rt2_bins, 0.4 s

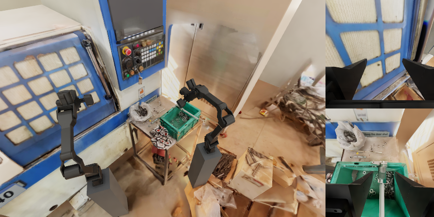R 340 -293 217, 52 30 -80, 49 -87 -1, 51. L 357 398 414, 95 -1 -32, -1 -100 1, 86. Camera -464 99 1047, 67 -19 -72, -28 -96 0

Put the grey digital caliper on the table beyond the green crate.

0 132 132 90 133 119 131 104 128 128 128 128 128 128 1
